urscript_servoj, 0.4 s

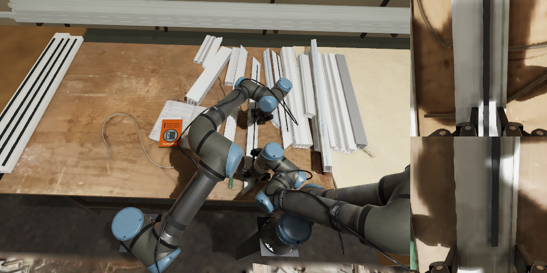R joints -44 -73 -156 -37 95 54, 254 -205 19, 1 9 -100, -14 -99 -9, 62. L joints -128 -153 -34 -91 101 -31, 611 -268 38, 2 22 -98, -13 -97 -22, 22. Camera -153 30 1058, 54 0 -84, 2 -100 1
servoj([-0.7691, -1.2718, -2.7310, -0.6411, 1.6513, 0.9421]) # right
rq_move(75) # right
servoj([-2.2260, -2.6783, -0.5876, -1.5911, 1.7609, -0.5389]) # left
rq_move(191) # left

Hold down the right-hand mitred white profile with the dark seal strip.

rq_move(194) # right
servoj([-2.2233, -2.6753, -0.6032, -1.5770, 1.7613, -0.5361]) # left
